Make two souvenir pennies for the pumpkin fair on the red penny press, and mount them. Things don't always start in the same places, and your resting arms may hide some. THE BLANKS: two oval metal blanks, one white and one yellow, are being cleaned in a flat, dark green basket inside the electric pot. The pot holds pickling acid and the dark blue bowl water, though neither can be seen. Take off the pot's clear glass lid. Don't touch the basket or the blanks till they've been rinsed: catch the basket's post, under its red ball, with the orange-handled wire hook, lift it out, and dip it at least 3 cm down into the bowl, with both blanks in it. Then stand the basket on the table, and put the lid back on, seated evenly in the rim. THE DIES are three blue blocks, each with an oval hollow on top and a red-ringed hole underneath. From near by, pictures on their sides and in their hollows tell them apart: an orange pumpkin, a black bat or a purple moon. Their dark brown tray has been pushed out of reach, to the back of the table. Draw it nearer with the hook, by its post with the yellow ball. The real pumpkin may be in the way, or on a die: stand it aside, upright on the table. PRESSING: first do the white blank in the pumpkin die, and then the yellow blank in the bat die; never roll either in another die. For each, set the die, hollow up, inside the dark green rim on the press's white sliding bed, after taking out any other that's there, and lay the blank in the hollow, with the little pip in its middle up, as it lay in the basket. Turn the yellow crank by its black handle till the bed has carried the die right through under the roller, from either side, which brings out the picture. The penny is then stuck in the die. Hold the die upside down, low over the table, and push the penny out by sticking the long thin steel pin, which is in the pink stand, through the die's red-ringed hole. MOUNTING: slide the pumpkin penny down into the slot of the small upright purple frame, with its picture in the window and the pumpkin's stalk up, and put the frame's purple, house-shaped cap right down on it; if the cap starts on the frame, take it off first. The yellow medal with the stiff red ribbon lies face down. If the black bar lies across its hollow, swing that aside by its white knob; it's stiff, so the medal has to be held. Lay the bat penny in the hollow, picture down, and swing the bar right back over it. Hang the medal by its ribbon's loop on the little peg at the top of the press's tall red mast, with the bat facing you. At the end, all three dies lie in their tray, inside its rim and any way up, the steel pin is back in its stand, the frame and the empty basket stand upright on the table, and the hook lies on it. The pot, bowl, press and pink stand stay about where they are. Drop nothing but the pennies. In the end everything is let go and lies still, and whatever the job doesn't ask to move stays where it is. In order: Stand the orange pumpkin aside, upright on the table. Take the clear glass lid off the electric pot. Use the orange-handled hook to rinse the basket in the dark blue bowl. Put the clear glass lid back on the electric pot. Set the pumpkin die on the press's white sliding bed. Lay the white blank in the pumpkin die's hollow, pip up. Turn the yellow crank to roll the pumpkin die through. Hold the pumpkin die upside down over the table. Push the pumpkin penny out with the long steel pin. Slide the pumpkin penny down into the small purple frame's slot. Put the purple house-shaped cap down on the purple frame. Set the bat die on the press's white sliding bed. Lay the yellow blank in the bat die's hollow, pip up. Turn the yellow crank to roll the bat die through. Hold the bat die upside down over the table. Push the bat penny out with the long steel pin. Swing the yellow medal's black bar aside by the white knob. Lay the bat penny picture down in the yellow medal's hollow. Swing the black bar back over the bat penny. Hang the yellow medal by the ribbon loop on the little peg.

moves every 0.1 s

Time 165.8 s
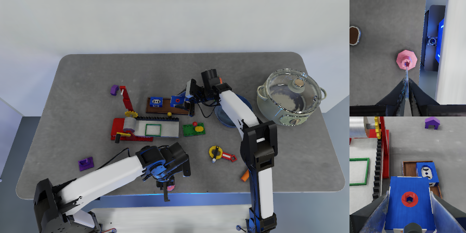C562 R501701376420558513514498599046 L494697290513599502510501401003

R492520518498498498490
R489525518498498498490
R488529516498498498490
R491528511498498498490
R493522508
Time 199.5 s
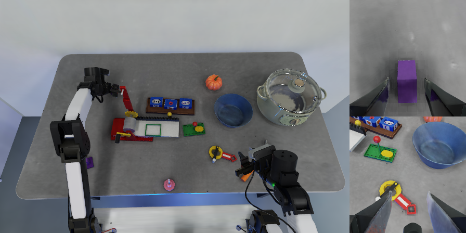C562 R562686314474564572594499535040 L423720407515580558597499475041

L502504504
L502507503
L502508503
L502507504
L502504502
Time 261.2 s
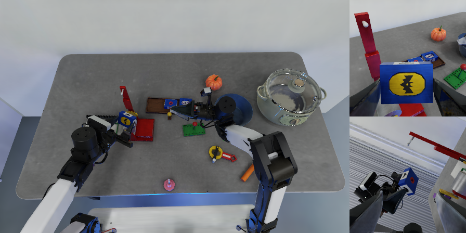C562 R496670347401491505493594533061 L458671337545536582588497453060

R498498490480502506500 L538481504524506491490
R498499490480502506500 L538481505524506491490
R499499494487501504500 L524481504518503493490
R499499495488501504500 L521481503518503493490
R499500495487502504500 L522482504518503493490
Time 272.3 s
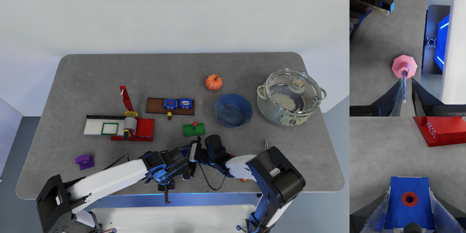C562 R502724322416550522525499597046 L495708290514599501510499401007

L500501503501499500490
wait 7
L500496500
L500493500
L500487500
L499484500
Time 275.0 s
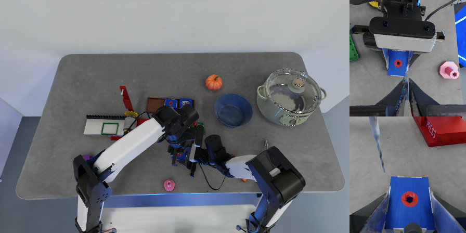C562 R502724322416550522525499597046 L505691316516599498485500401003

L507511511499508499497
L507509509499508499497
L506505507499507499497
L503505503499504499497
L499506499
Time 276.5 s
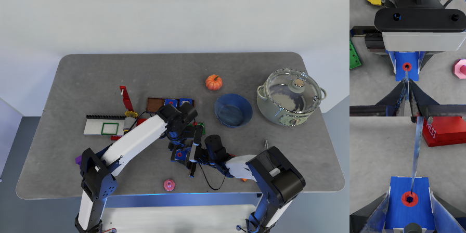C562 R502724322416550522525499597046 L506699320516599496477500403003

L501498498
hold
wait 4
L500503500
L500506500501500501497
L501507500
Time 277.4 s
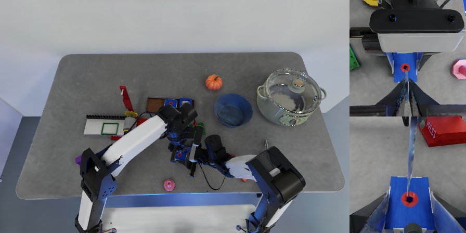C562 R502724322416550522525499597046 L506699320516599495476499403003

L501505501
L500505502
L499505503
L498505503
L497506503
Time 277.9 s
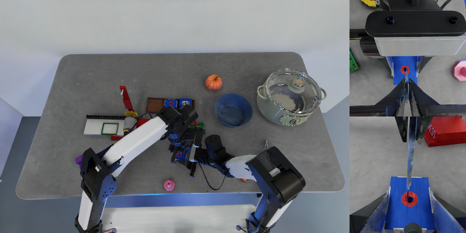C562 R502724322416550522525499597046 L506701319516599495476499403003

L496507503
L496506504
L497506504
L497507504
L497509504
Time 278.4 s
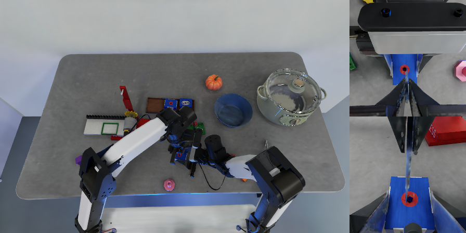C562 R503724322417551522525500597046 L506703319516599495476499403003

L498510504
R499498500 L498511504
R498496500 L497512504
R497495500 L497514504
R497494501502499503490 L497515504
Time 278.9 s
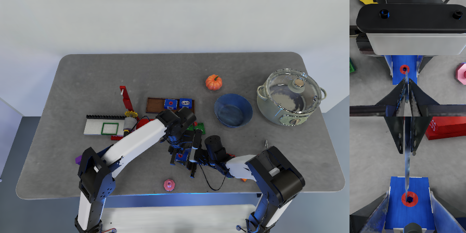C562 R504726321418553522527501596046 L506705319518598495476500403003

R496493501502498503490 L496514505
R495491501502498503490 L496512505502499503497
R495491501502498503490 L495511505502499503497
R495491501502498503490 L495511505501499503497
R495492501502498503490 L496511505501499503497
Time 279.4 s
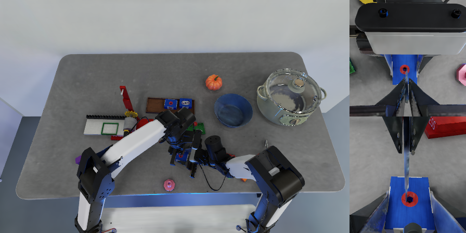C562 R504726322418553522527501596046 L506705319519598496476500403003

R496493500502498503490 L496511505501499503497
R496493500501498503490 L496512504501499503497
R496494499501498502490 L496512504501499503497
R497495499 L497513504501500503497
R497496499 L497514504500500504497
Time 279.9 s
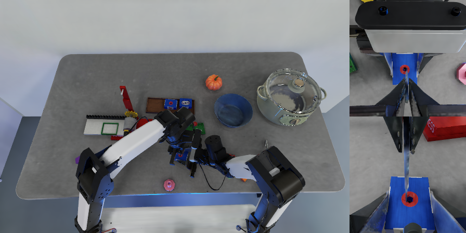C562 R503725322418552523527500596046 L506704319519598497476501403003

R497497498 L497514504500500504497
R498497498 L497515503500500503497
R498498499 L497515504
R498498499 L498515504501499503497
R498498500 L498515504501499503497
R499498500 L498516504501499503497
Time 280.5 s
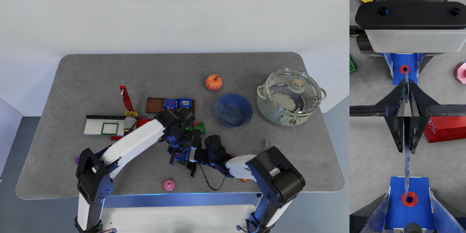C562 R503725322417552522526501597046 L506704319519598496476501403003

L498516505501500503497
L499508505501500503497
L498501504501499503497
L499496504501499503497
R502505500 L500493504
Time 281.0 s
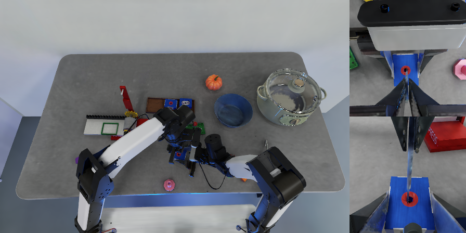C562 R501721322414547520522499597046 L505700320517598497476501403003

R505510500498503497490 L504492502
R508515501497504495490 L506492499
R511519502496506493490 L506493498
R512521502495507492490 L505494498
R512520502496507492490 L501501500
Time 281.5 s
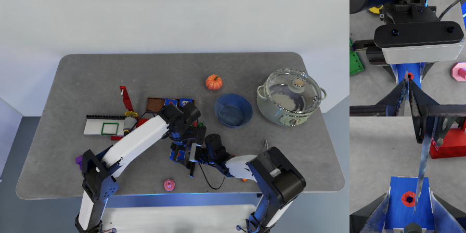C562 R501721321414546520522499598046 L508696319517599497475501403003

R509514502497505494490 L497507501
R505508502498503497490 L495510502
R502504501 L496508504
L498503504
L499501504
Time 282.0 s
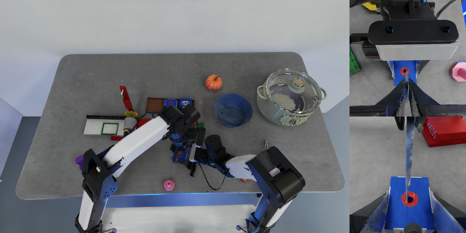C562 R502724322416550522525500597046 L508698319516599496476500403003

L498501503
L498501503
L498501503
L499500502
hold
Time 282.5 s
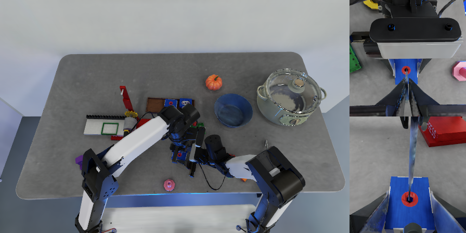C562 R502724322416550522525500597046 L507698319515599497476501403003

hold
hold
L499503501
L499505501499500501497
L498505502
L497505502
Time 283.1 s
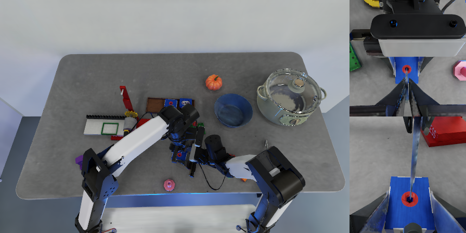C562 R502724322416550522525500597046 L507699320515599497477500403003

L497505501
L497506501
L498506501
L498505501
L499505501
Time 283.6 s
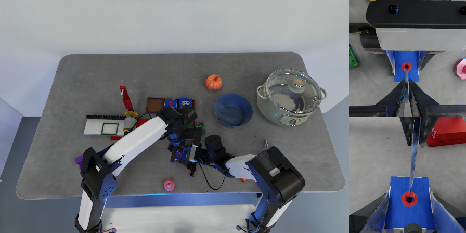C562 R502724322416550522525500597046 L505702320514599496478499403003

L499505501
L500507500
L500508500
L501507500
L501507500
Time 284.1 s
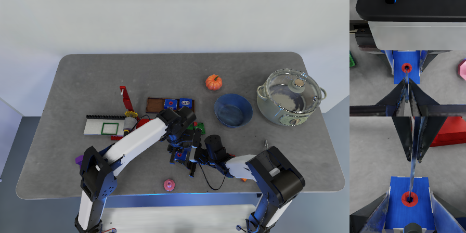C562 R502724322416550522525500597046 L505706321514599496478499403003

L501507500
L501508499
R499498500 L501506499
R499497500 L500504500
L501502500
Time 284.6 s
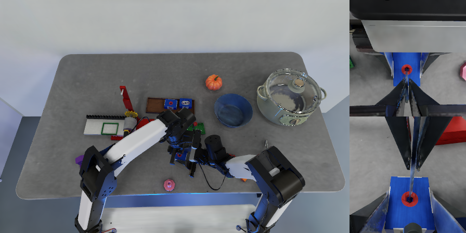C562 R502724322416550522525500597046 L505707321515599496478500403003

hold
L500502500
L500502499
L500502499
hold
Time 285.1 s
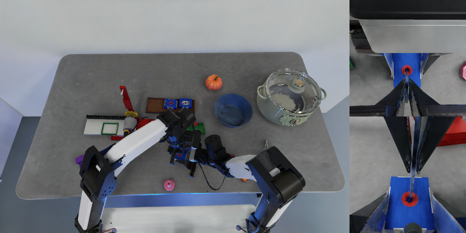C562 R502724322416550522525500597046 L505708321515599496477500403003

hold
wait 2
L500493500
L501485500
L500478500
L499477498
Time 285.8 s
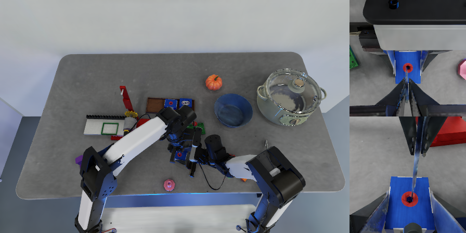C562 R502724322416550522525500597046 L505703321515599497477500403003

L498474492500498500497
L497471485500496500497
L494473475500492500497
L491477469500489501497
L490483469500489501497
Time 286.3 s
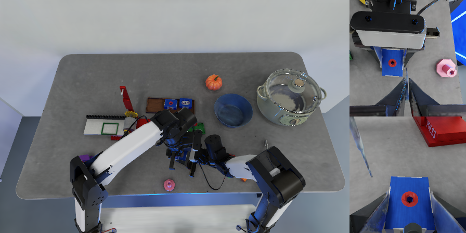C562 R502724322416550522525500597046 L503692311515599497484500401003

L488492468500488501497
L485498467501486500497
L487500469501486499497
R495490510 L488506473501487498497
R490481520500500498490 L487513474501487499497
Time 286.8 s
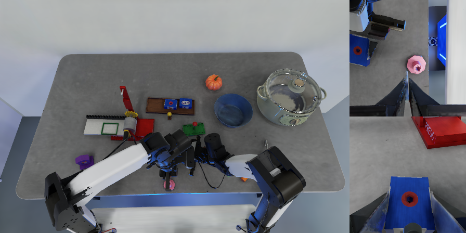C562 R501721324416550522525500597046 L497694295514599499502499400003

R488476524 L487516476502488499497
R489481524499501497490 L494507487502492498497
R489484526499502496490 L500500498502495498497
R489486526499502496490 L502497503502497498497
R489492528499502496490 L500497502
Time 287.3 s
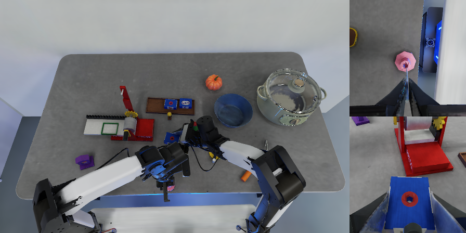C562 R494711337417552522526499597046 L494697290515599501510499400003

R489495531498502496490 L500497502
R489496531499502497490 L500497502
R489497532499501497490 L500498501
R488497534499501497490
R489497533500502497490
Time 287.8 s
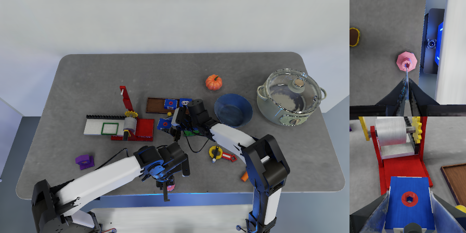C562 R487707351419554522527500596046 L494697290516599502511500401003

R489497532500502497490
R489498534499502496490
R489498533499501496490
R490503533499501496490
R490508534499502496490
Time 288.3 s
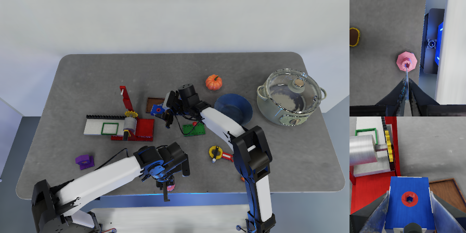C562 R480704367421556523527499596046 L494697290516599502511500401003

R493510529499502496490
R495516528499502496490
R495521529499502497490
R496524527499502497490
R499517516499501497490
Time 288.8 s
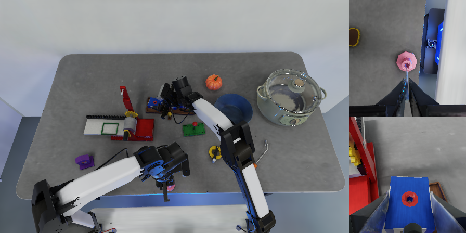C562 R476711379423559523529500596046 L494697290516599502511500401003

R499513512
R499513513
R499516514
R500516511499501498490
R500512509
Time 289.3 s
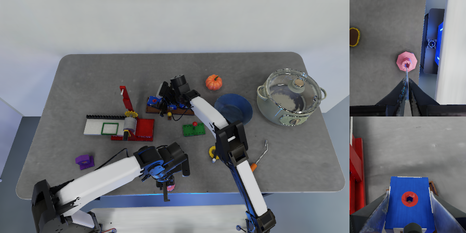C562 R474715384424560523529500596046 L494697290516599502511500401003

R500510508
R500510508
R501510507
R501510507500501498490
R501509506
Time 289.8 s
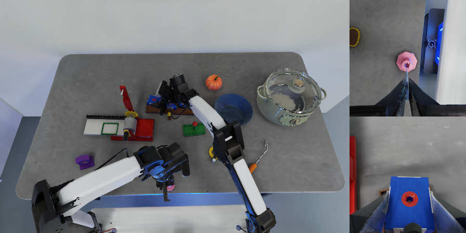C562 R474717387424561524529500596046 L494697290516599502511500401003

R501508504
R501507502
R502506502
R502505502
R501505502
R502505502
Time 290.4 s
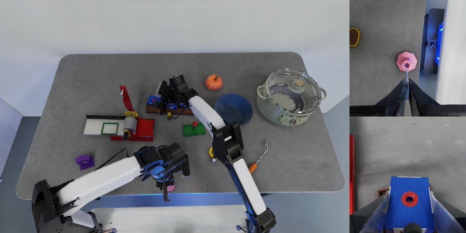C562 R474718387425561524530499595046 L494697290516599502511500401003

R501505502
R501503501
hold
hold
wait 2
R500502501 L500502500
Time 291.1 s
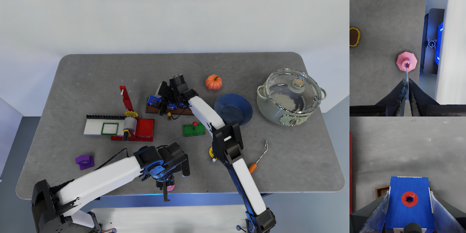C562 R474719387425562524530499595046 L494697290516599502511500401003

R501505501 L500505500
R501507500 L500508500500500501497
R502508500 L501509500
R501507500 L501512500
R500506500 L501514500
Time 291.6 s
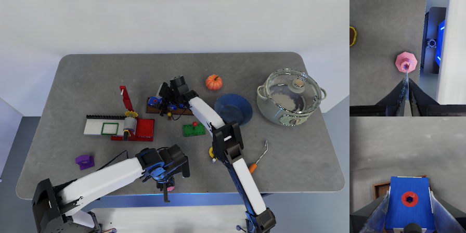C562 R475722388425562525530499595046 L494701290515599502511500401003

R500507500 L501512501
R500506499 L501509501
R500505499 L501508501
R499505500 L500509501
R499504500 L500509501
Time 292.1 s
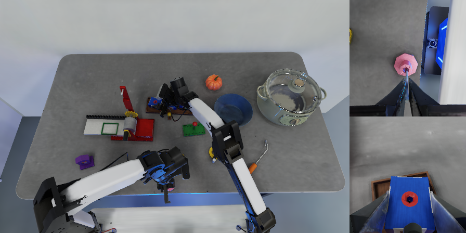C562 R475724388425562524530499595046 L494705290515599502511500401003

R500504500 L500509501
R500502500 L500507502
R499502499 L500504502
R499503499 L500502501
R499502499
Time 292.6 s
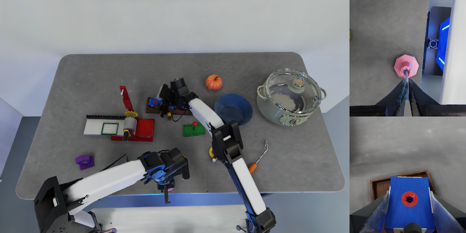C562 R475725388425562525530499595046 L495707290515599502511500401003

hold
hold
hold
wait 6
R500499500500500500514 L500500500500500500517
R500499500500500500512 L500500500500500500517
